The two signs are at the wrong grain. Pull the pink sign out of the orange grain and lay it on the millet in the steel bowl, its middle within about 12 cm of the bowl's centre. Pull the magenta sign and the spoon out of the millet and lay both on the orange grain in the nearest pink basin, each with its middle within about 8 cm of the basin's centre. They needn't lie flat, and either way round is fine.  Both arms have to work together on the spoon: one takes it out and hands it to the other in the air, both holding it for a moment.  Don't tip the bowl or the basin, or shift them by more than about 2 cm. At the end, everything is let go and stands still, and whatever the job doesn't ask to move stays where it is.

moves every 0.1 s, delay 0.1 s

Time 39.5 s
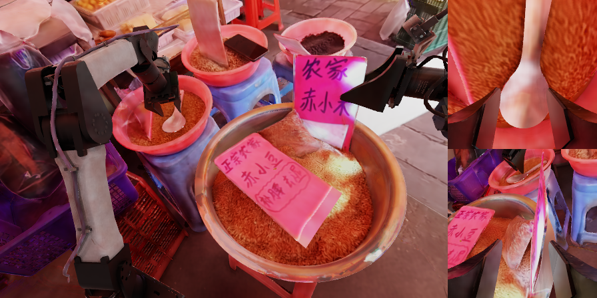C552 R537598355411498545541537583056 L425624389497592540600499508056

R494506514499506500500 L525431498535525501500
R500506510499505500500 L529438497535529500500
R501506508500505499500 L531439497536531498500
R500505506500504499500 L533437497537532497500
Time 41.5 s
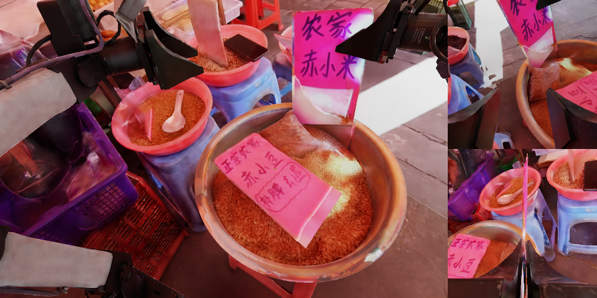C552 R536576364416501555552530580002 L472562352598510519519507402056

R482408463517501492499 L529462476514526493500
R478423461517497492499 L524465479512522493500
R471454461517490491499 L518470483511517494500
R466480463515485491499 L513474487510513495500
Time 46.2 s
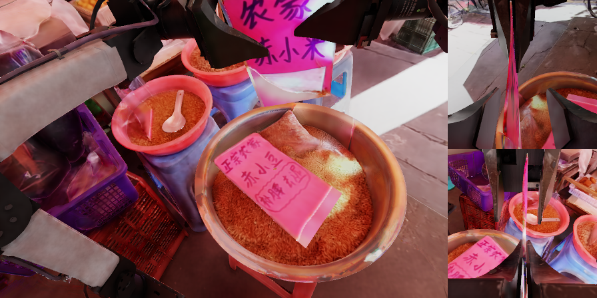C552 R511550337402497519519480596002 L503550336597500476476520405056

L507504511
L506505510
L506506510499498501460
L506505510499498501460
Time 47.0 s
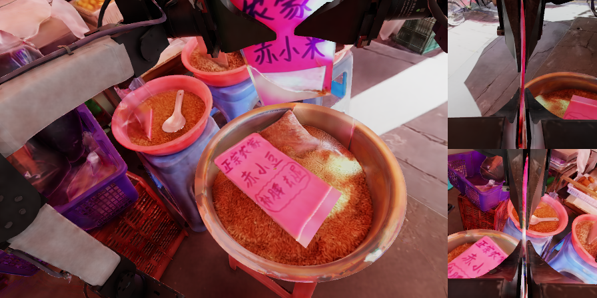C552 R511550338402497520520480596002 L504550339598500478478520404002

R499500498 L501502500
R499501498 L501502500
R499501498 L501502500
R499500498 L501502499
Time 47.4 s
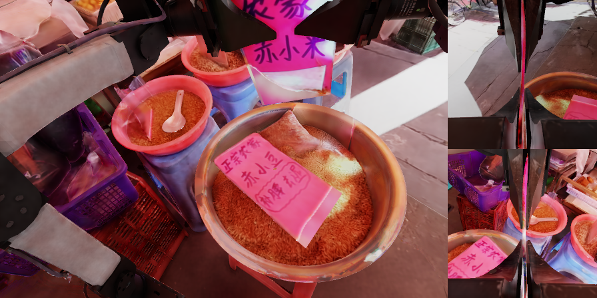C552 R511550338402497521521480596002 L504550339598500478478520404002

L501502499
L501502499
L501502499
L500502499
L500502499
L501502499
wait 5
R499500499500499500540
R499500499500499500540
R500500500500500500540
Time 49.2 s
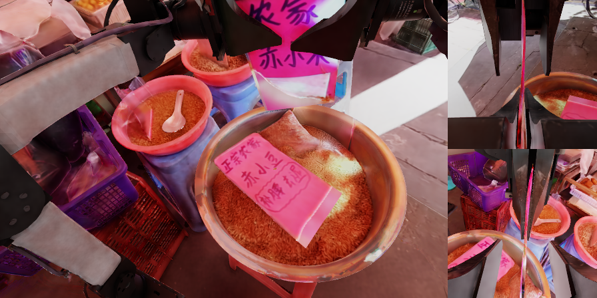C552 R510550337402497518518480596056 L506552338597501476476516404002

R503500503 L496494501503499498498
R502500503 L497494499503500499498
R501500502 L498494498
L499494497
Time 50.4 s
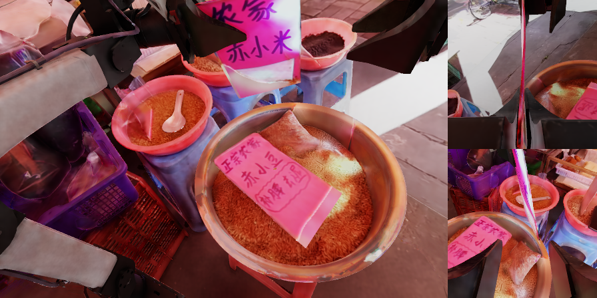C552 R535555336407498536536485592056 L491551345600501500500534406002

R511481488506502499500 L472508533523471505498
R503485489504501500500 L470511534522470507498
R502484490504500500500 L469514535522469510498
R502483490504500500500 L468516535521469511498
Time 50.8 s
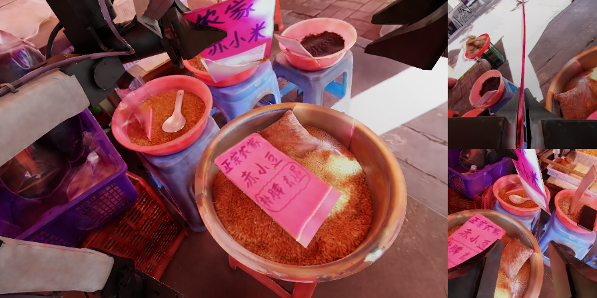C552 R537555335407498537537483591056 L483553352596502528522554419002

R502481489504500500500 L466520536520469514498
R502481489504500500500 L464524536519468516498
R501483490503500500500 L462528536519468518498
R501487493 L460530535518468520498
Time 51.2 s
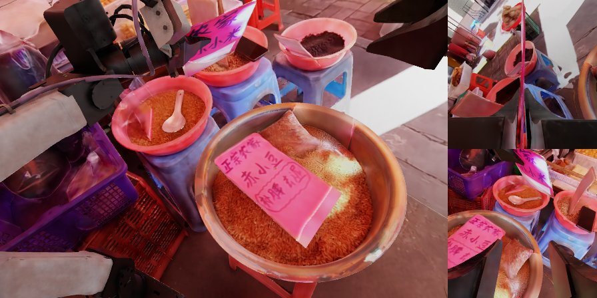C552 R537553334407497538538482591056 L475560360585508552534568435002

R500494496 L460533534517469521498
L459534534517470523498
R500505501 L460538533515471524498
R500505501 L461543534513471525498
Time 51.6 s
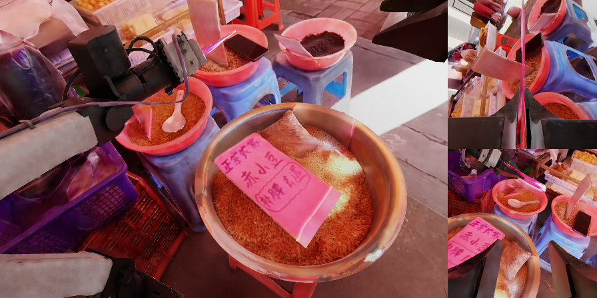C552 R537549332407496537537479590056 L462574368563517576535581453002

R500505502 L461549535510471526498
R500504502 L460551534508471526498
R500504502 L462543531507474525498
R500504502 L464535528506476523498
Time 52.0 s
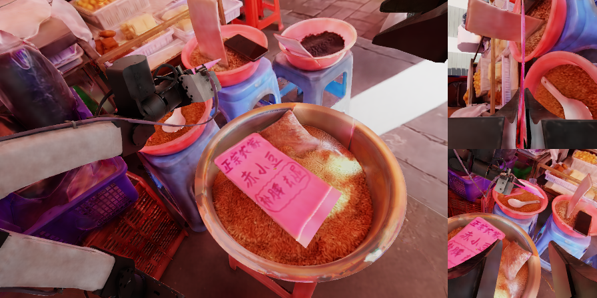C552 R537549332407496537537479591056 L450593377535527589524590463002

R500503502 L472526522506481518498
R501503501 L479522518505485515498
R500503501 L485521513504489511498
R500503501 L489523511503492509498
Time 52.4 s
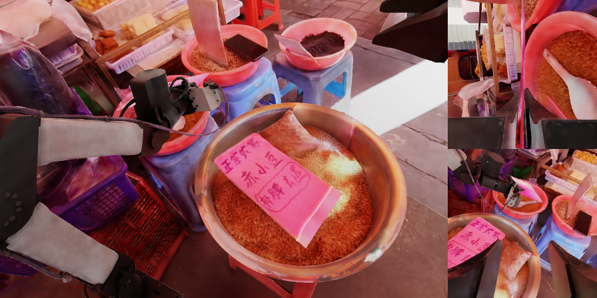C552 R537549332407496537537479591056 L440605383511531594513594467002

R500503501 L494526508503494507498
R500503501 L496529506503496505498
R500503501 L498531504503498504498
R500503501 L501530503503499502498
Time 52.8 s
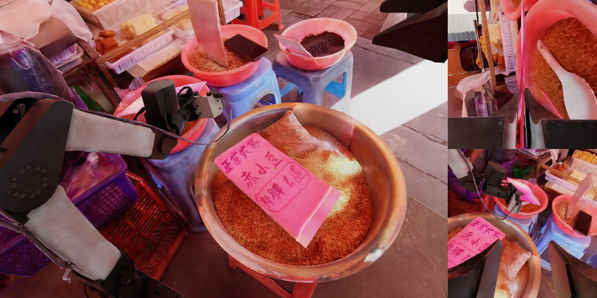C552 R537550332407496537537480591056 L438613384506532594510594467002

R500503501 L502524503504500502498
R500503501 L502519503504500501498
R501502501 L502510503504500501498
R500502501 L502505503503500501498
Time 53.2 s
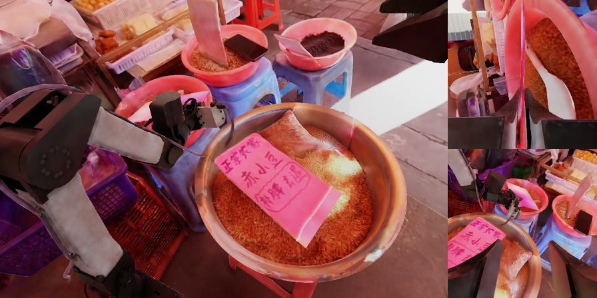C552 R537550332407497537537480591056 L438621384505532595510594468002

R500502501 L503503502503500502520
R500502501 L502505501502500502520
R500502501 L502506501501500502516
R500502501 L502508500
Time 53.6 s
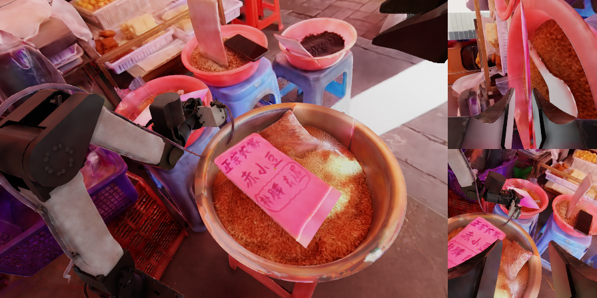C552 R537550332407497537537480591056 L438620385505529595511595470021

R500502501 L502508500
R500502501 L502504500
R500502501 L502501500
hold
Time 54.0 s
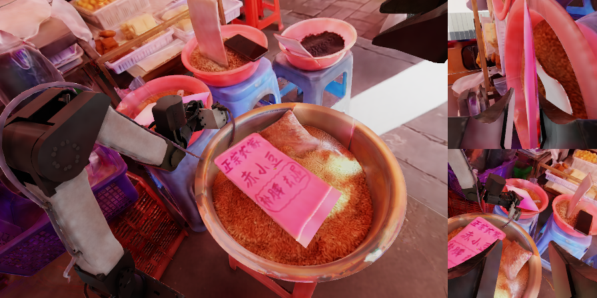C552 R537550332407497537537480591056 L438622385505530595509595470021

R500502501
hold
hold
hold
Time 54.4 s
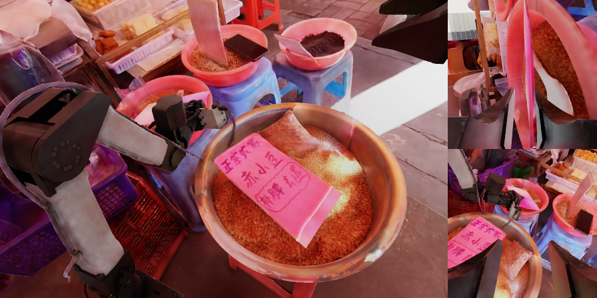C552 R537550332407497537537481591056 L438621385505529596509595471021

hold
L500499492
L499497485
L499491474
L498480467
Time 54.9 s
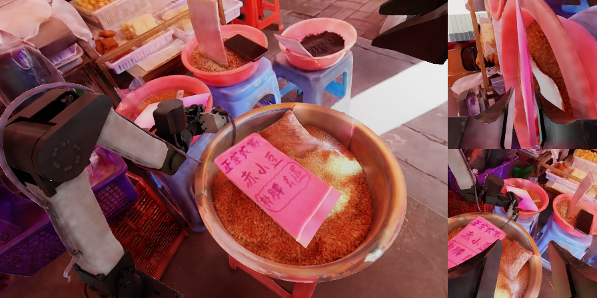C552 R537550332407497537537481591056 L438624382504531595507595469021

L500476462
L509475461502504497500
L518468472501507496500
L523464481499510496500
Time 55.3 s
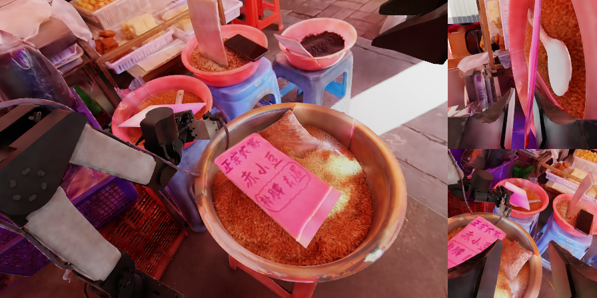C552 R537550332407497537537481591056 L433617371497528596507596472021

L510459493498505496500
L502461497497502497500
L502470500496502498500
L502478500496502498500
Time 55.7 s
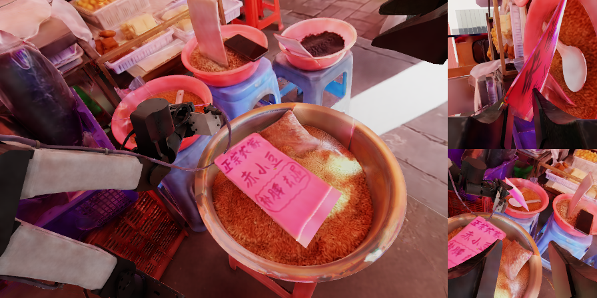C552 R537550332407497537537481591056 L437603368502526597507596474021

L502488499496502498500
L502492500497502498500
L502491501498501497500
L503488502500501496500
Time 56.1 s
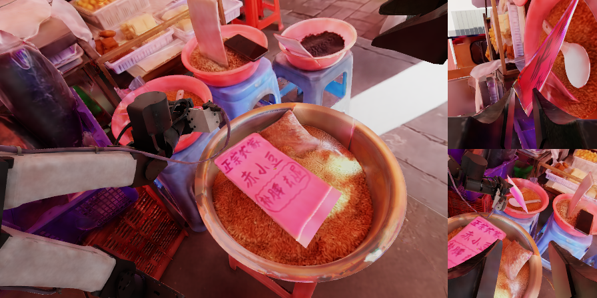C552 R537550332407497537537481591056 L437604367502530596505595470021

L503486502501501496500
L502485502501501496500
L502486502501501496500
L502491501501501497500
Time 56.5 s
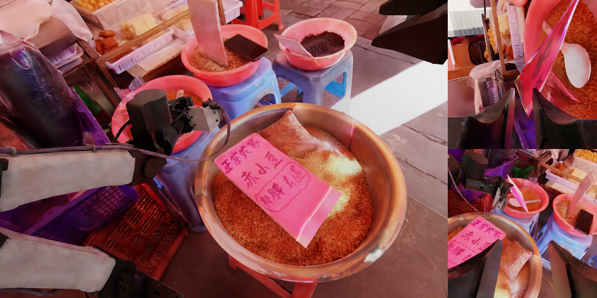C552 R537550332407497537537481591056 L437602367503530595507595470021

L500498500
L499503500
L498502500
hold
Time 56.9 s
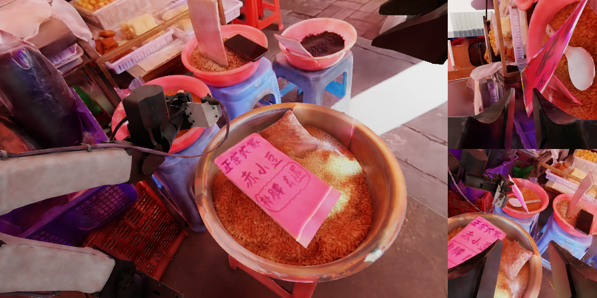C552 R537550332407497537537481591056 L438600368504529596508595471021

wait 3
L500507501
L500515503
L500525505
L500536506
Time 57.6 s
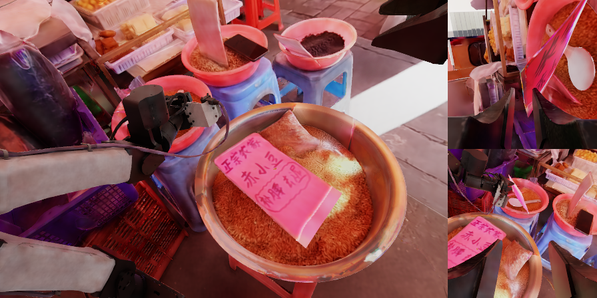C552 R537550332407497537537481591056 L438602369504529596509595471021

L500541506
L501537506
L501526506503501499500
L501517505504501499500
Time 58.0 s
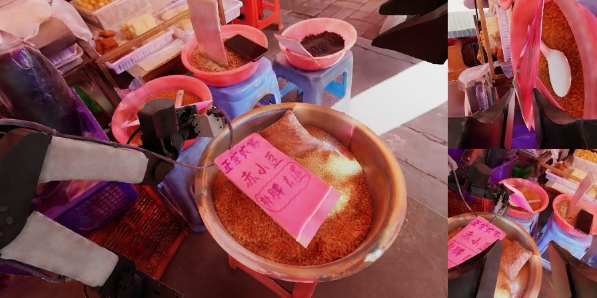C552 R537550332407497537537481591056 L438614370503533594507594467021

L501508503505501499500
L501505501504501499500
L500504499
L500505498
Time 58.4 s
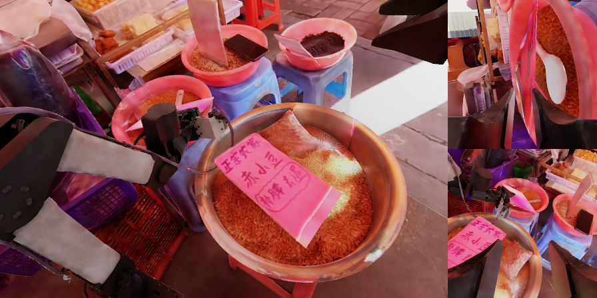C552 R537550332407497537537481591056 L438615372504529595509595470021

L500507497
L499508497
L500507497
L500505499
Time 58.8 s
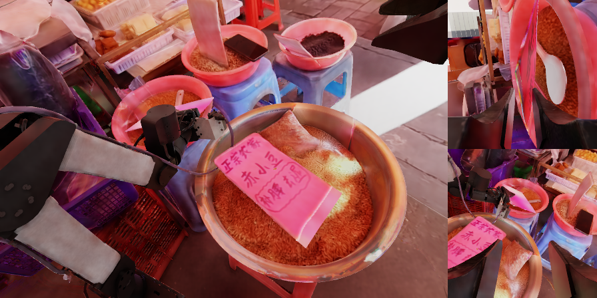C552 R537550332407497537537481591056 L438617371505529595509595470021

hold
hold
hold
hold
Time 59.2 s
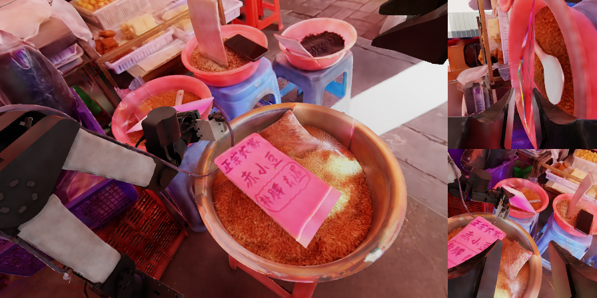C552 R537550332407497537537481591056 L438617371505529596509595471021

hold
hold
L500501499499500501478
L500501499499500501478
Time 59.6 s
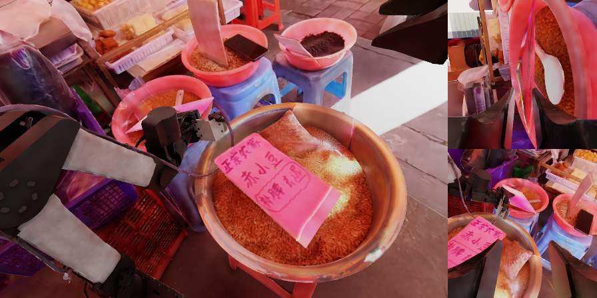C552 R537550332407497537537481591056 L438617371505529596509595471015

L500501499499499501490
hold
hold
hold
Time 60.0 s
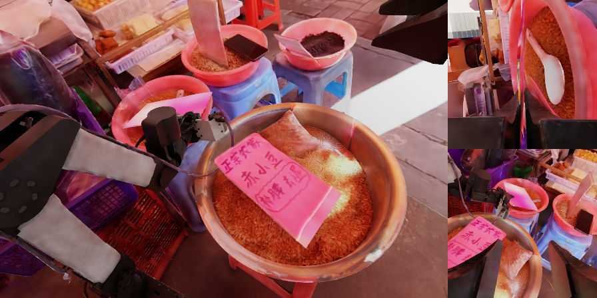C552 R537550332407497537537481591056 L438617371505529596509595471002

L498503505
L498505511
L498508519
L498505526
L497505524
L498504519
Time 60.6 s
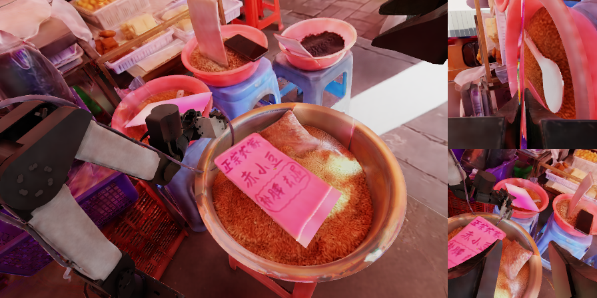C552 R537550332407497537537481591056 L437619376503530595509595470002

L500502512
L501501508
L501501505500502501520
L501501505500502501520
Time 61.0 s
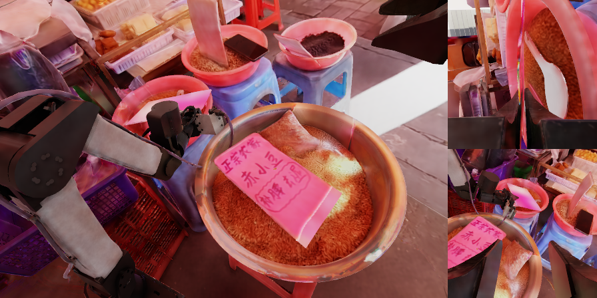C552 R537550332407497537537481591056 L436620378503529596510595470006

L501501505500501501516
L501501504
L501501503
hold
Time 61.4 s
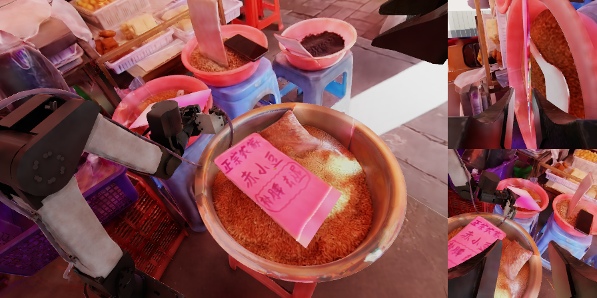C552 R537550332407497537537481591056 L437620379504529596509595471021

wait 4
L500499493
L499497487
L498495476
L496492465
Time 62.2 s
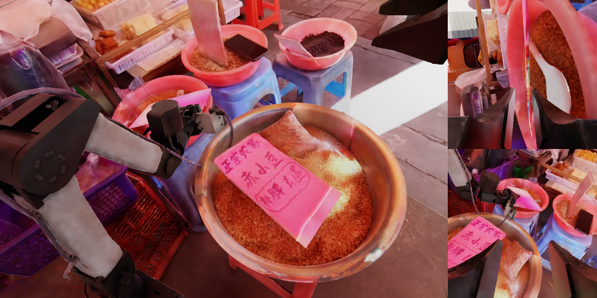C552 R537550332407497537537481591056 L436620379504529596509595471021

L497489460
L500488461
L498489469
L495490475
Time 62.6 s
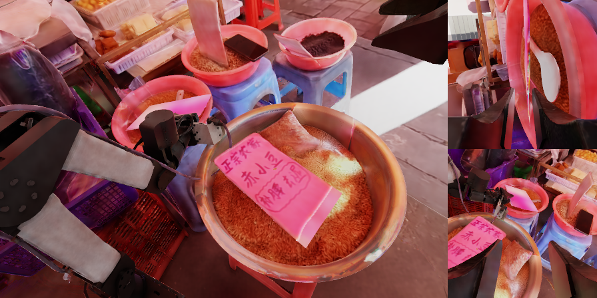C552 R537550332407497537537481591056 L437618368507531595507595469021

L494490485502497499500
L495491489502497498500
L496492493502497498500
L496492493502497498500
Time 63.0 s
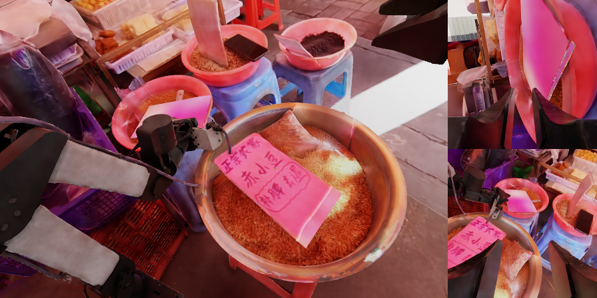C552 R537550332407497537537481591056 L437618365507531595506595468021

L496491493502497498500
L496491493502497498500
L497492495502498498500
L497496497
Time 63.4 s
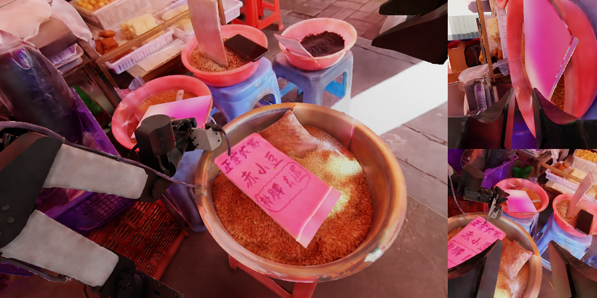C552 R537550332407497537537481591056 L436616364506530595507595470021

L498501498
L499502499
hold
hold
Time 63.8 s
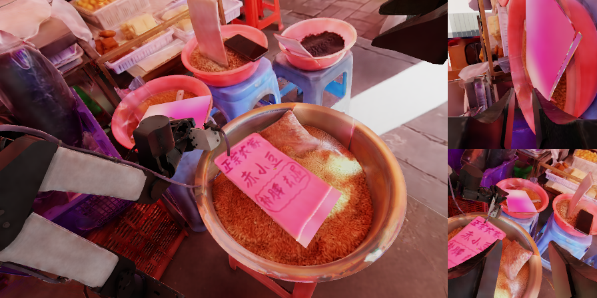C552 R537550332407497537537481591056 L436616364505529595508595470021

hold
L500490501
L500480501
L501464501
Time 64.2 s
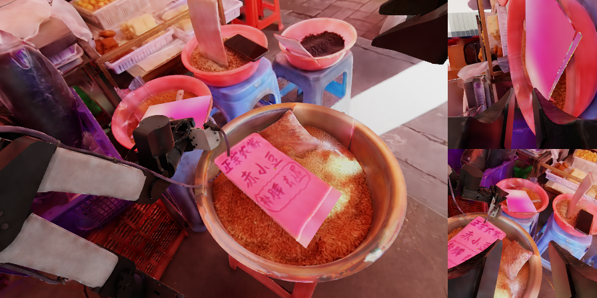C552 R537550332407497537537481591056 L435615363505530595508595470021

L502453503
L502458505
L502472503
L501493502495500502500
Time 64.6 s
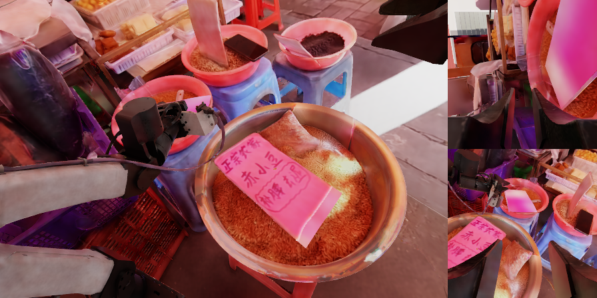C552 R537550332407497537537481591056 L436600364505525597510596475021

L501501501495500503500
L501499503
L502494504
L503491505
